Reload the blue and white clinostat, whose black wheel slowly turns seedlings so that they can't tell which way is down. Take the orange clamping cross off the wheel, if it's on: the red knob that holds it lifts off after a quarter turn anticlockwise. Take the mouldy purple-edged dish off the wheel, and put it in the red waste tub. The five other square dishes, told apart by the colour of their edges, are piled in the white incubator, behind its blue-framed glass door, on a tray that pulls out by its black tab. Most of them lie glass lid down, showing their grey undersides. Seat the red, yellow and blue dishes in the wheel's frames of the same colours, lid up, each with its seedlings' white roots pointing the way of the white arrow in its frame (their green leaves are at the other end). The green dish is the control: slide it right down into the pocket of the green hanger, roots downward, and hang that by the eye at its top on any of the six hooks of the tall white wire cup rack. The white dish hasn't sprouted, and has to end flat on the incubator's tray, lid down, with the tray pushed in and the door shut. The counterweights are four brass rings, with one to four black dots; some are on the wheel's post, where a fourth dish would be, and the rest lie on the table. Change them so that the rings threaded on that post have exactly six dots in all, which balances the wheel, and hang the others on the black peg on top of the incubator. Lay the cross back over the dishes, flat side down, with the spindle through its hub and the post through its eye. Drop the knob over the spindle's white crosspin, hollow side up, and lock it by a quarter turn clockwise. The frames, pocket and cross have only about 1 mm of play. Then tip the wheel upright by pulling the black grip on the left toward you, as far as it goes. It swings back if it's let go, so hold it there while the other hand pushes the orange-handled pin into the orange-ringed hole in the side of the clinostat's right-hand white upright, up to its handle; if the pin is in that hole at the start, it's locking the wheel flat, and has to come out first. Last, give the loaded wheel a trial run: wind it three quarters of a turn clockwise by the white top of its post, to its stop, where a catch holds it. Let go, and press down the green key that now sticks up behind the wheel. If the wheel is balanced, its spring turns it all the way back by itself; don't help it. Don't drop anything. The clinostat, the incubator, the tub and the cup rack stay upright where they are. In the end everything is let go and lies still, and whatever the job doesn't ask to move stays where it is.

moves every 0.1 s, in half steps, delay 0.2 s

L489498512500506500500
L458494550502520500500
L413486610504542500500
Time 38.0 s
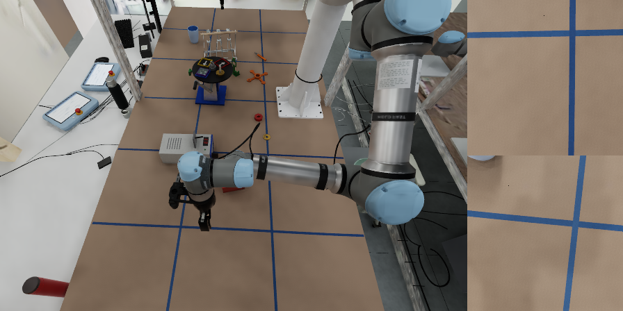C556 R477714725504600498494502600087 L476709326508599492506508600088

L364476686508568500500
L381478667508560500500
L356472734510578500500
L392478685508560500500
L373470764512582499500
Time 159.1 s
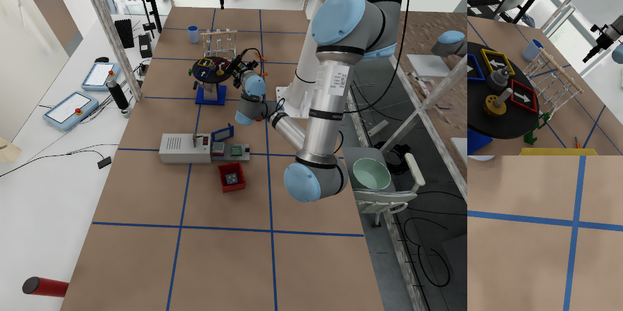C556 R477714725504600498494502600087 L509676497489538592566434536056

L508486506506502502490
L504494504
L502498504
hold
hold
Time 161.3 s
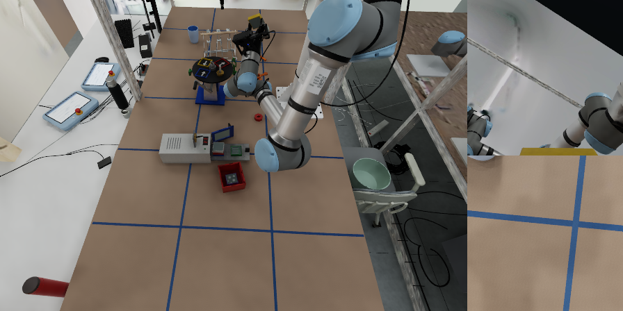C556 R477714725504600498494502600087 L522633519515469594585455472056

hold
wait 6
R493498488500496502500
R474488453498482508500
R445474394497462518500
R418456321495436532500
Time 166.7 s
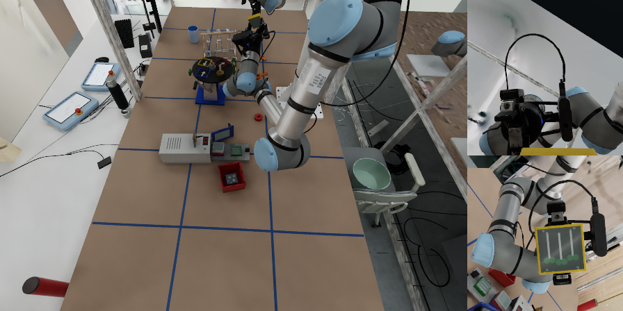C556 R515634539485533407445419480087 L522633519516469594585456471056

R503496488
R500500494
hold
hold
hold
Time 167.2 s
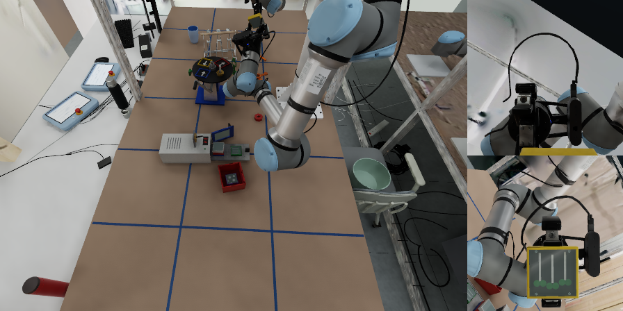C556 R516632535485531406449416481087 L522633519516469594585456471056

hold
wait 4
R506498490500500500484
R511496480500500500485
R515496469500500500485
R520494463
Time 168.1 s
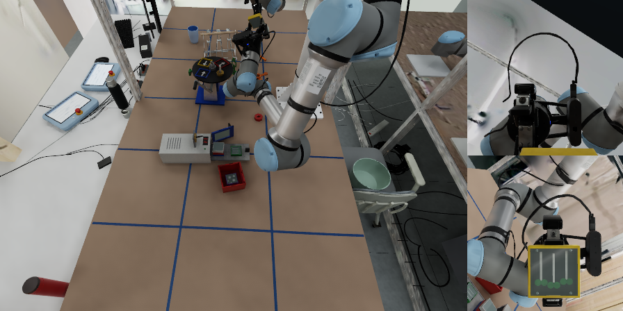C556 R516633535485532406449416480087 L522633519516469594585456471056

R520492461
R520492463
R519494469
R517494471
R515494473
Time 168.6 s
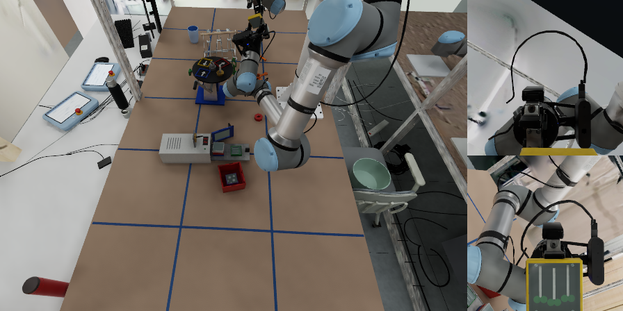C556 R518632530485532406449416480072 L522633519516469594585456471056

R515494473
R515494475
R513494475
R511496480
R507496482
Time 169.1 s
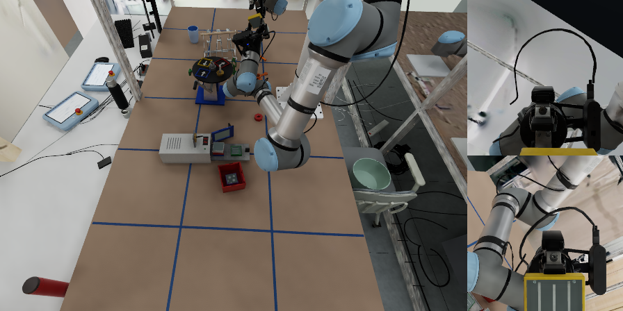C556 R520632526485532406449416480072 L522633519516469594585456471056

R505498484
R503500484
R501502486
R499504486
R499504488
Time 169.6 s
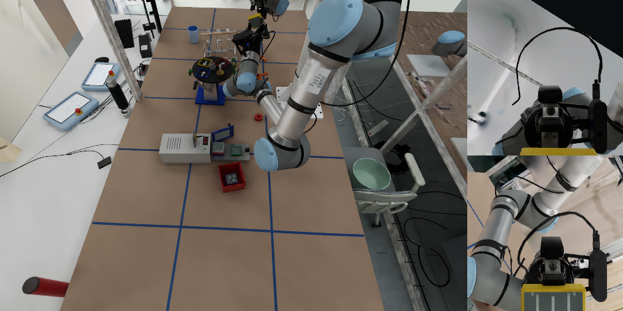C556 R521632523485531406449416480072 L522633519516469594585456471056

R499504488
R499504488
R500502490
R500502490
R500502492
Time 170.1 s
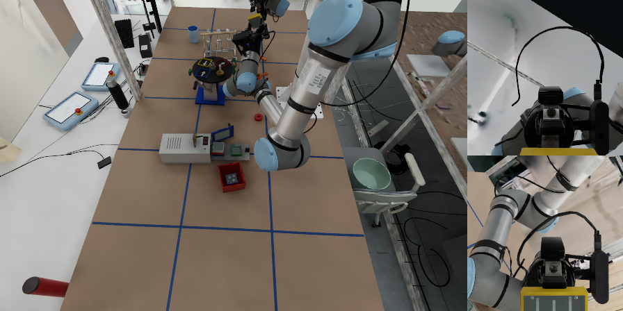C556 R521632521485531406449416480072 L522633519516469594585456471056

R500502492
R500502492
R500502492
R500502492
R500502492
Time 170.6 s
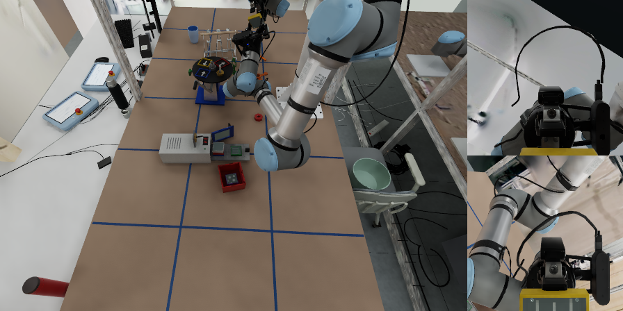C556 R521633520485531406449416480072 L522633519516469594585456471056

R500502490
R500502490
R500502492
R500502494
R500502496
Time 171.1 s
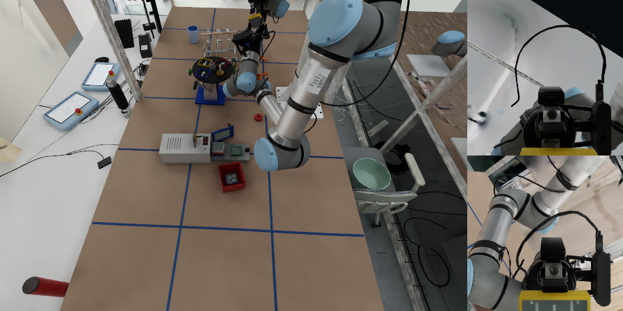C556 R520633519485531406449416480072 L522633519516469594585456471056

hold
hold
R500498500498500500460
R500498500498500500460
R500498500498500500460
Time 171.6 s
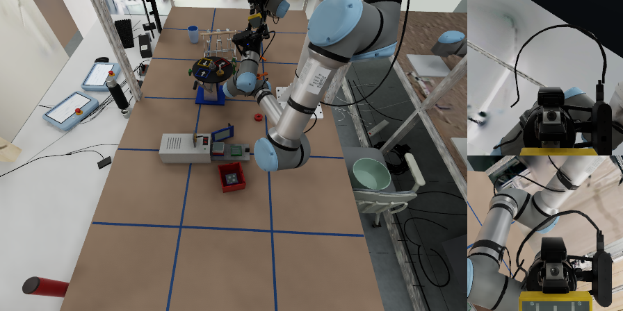C556 R520633519485531406449416480072 L522633519516469594585456471056

hold
R500500500500500500460
R500500500500500500460
R500500500500500500460
hold
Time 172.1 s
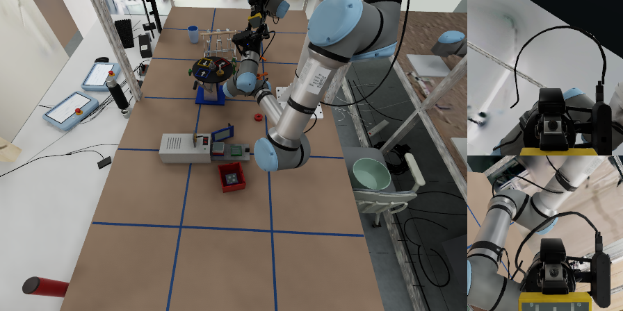C556 R520633519485531406449416481056 L522632519515469594585456471056

hold
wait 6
L502502502500500500516
L502502502500500500516
L502502502500500500516
L502502502500500500516
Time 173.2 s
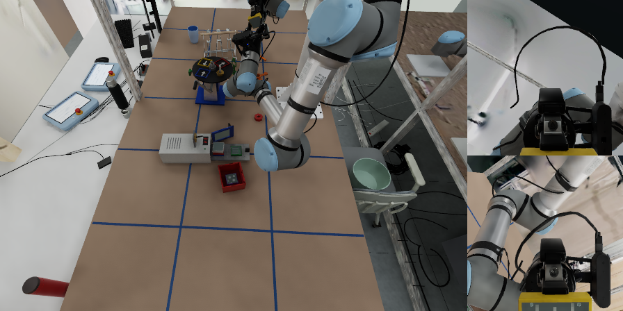C556 R520633519485531406449416481056 L522632519515469594585456471056

L502502500500500498512
hold
hold
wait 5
L498502492
L497504484
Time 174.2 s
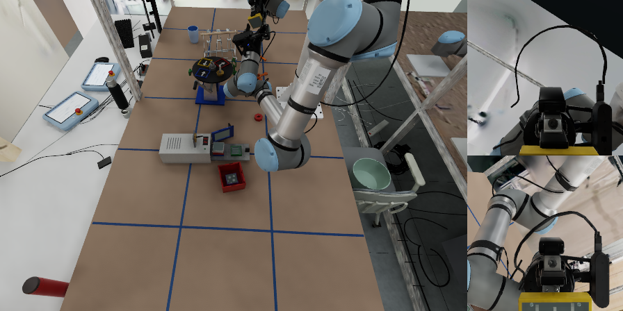C556 R520633519485531406449416481056 L522633519515469594585455472072

L495506478
L495506474
L495506474
L495506474
L495506476
L495506478
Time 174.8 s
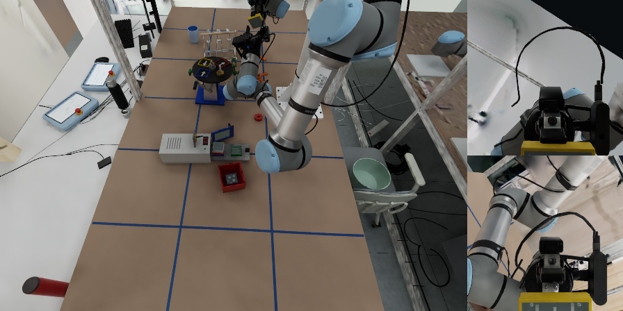C556 R520633519485531406449416481056 L522634516515469594584455472072

L495504480
L495504482
L495504484
L495504486
L495504488
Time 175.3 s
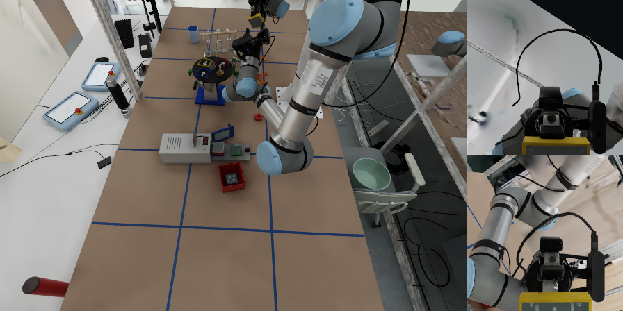C556 R521633519485531406449416481056 L521635513515469594584455471072

L495504488
L495504488
L496504490
L496504490
L496504490
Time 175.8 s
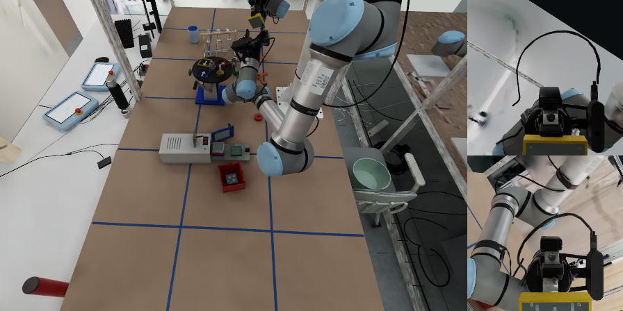C556 R521633519485531406449416481056 L521635512515469594584455471072

L496504490
L496504490
L496504492
L496504492
L496504492
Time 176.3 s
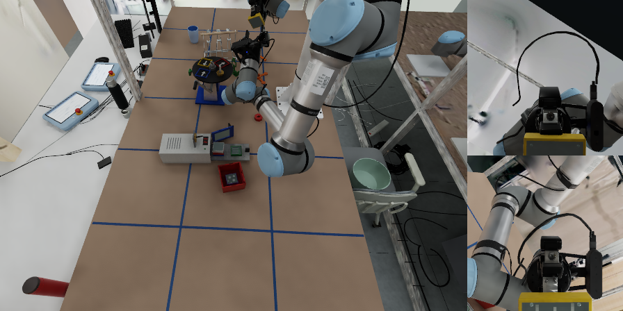C556 R520633519485531406449416481056 L521635510515469594584455471072

L496504492
L498504492
L498504492
L498502494
L498502496
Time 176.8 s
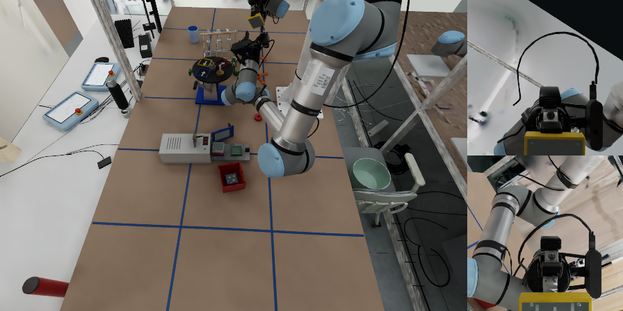C556 R520633519485531406449416481056 L521636509515469594584455471072

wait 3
R492510504504502498490
R470530511516510491490
R441560527529518481490
R410590546543530468490
R387612571552540460490
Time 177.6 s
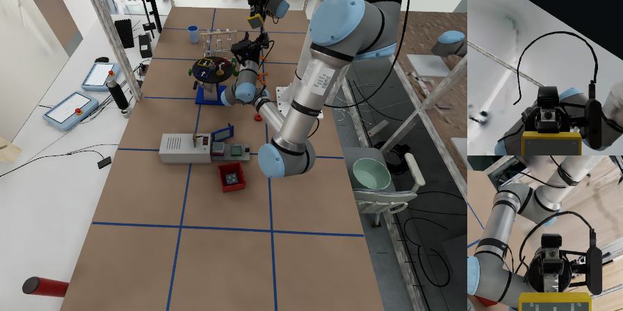C556 R518635519484534408447418479056 L520636509515469594585455471072

R376622593558548452490
R376622607556552450490
R391606609550552454490
R416580592538542462490
R445552564525530475490
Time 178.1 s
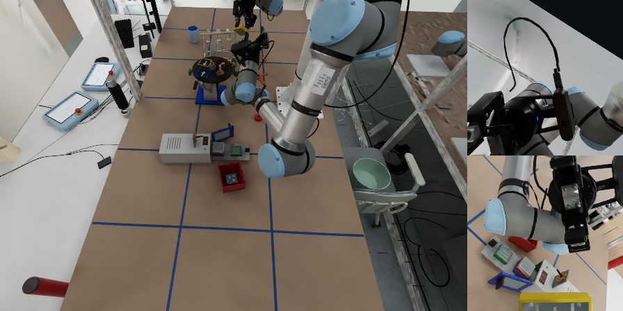C556 R501652531476562426425439473056 L520636509515469594585455472072

R468530539515518485490
R483516521508510492490
R492508510504504496490
R496504504
hold
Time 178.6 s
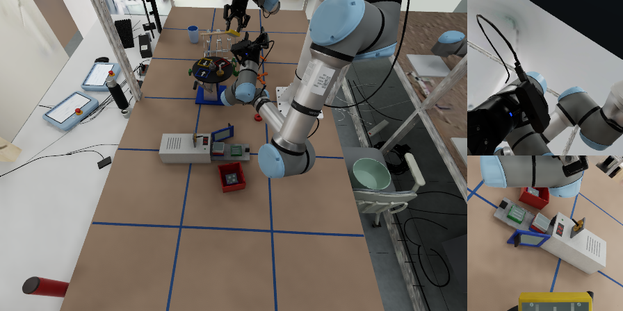C556 R495658539474572436416450477056 L520636509515469594585455472072

hold
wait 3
R492508502504502498490
R470532507512510491490
R441566521523522481490
R409602536535536471490
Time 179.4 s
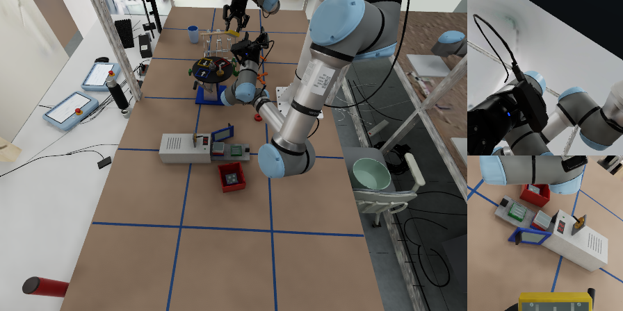C556 R494659540475574437416452477056 L520636509515469594585455472072

R384630557546552460490
R369646580554564452490
R366646600560574445490
R375634613562580443490
R391614619560580443490
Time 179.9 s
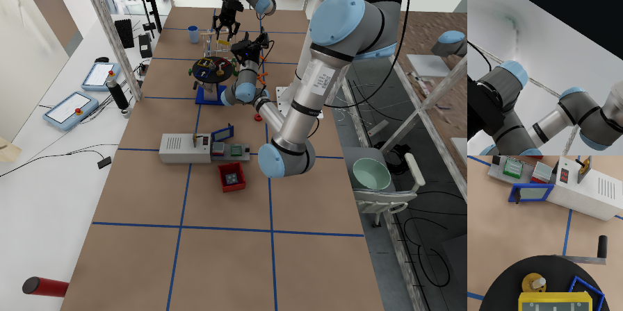C556 R478677547478589461404472491056 L520636509515469594585455472072

R413588616554576450490
R434562603546566456490
R457540578535550469490
R474522553523534479490
R487512531513520487490
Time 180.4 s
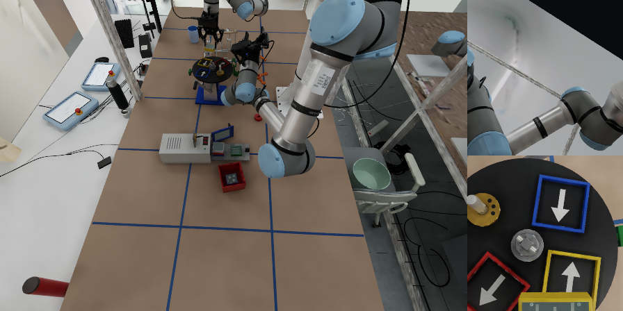C556 R464692564495600494403497524056 L520636509515469594585455472072

R493504516508510494490
R496502508504506498490
hold
hold
hold
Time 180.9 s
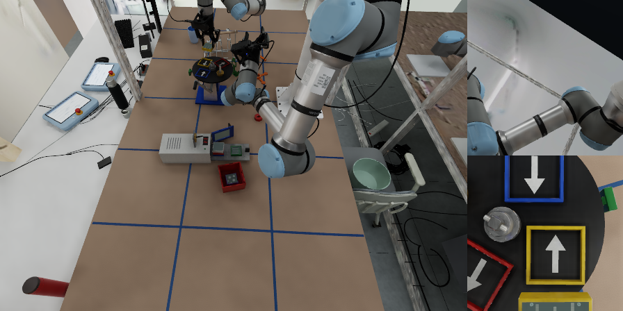C556 R462694567500600500405500532056 L520636509515469594585455472072

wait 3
R498506490500498498490
R493514480502498494490
R491518474502498494490
R491524468502500492490
R490528464504500492490
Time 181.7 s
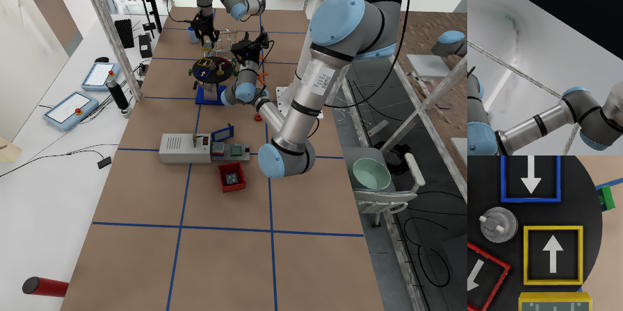C556 R461694567501600501406500533056 L520636509515469594585455472072

R490528464504500492490
R490528464504500492490
R490528464504500492490
R490526464504500492490
R493522472502500492490
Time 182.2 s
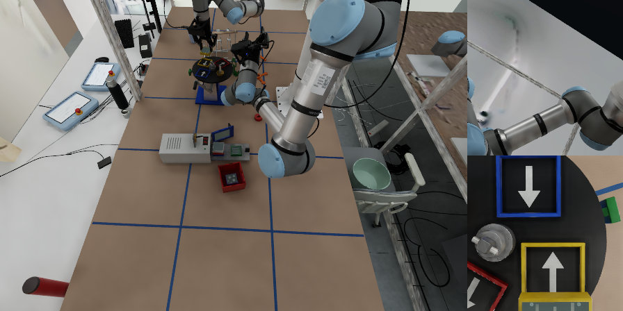C556 R459698562505600503406503533056 L520636509515469594585455472072

R495520474502500492490
R495520474502498494490
R495520474502498494490
R495518474502498494490
R497516478
